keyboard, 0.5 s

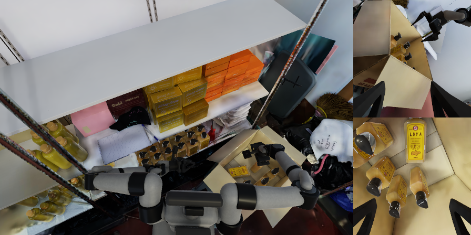R 479 1171 457, 0 100 1, -16 -1 99, 89. L 82 1117 406, 96 19 21, 27 -80 -53, 53. Camera 1441, 0 84 54, 100 0 0

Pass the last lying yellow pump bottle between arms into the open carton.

esc
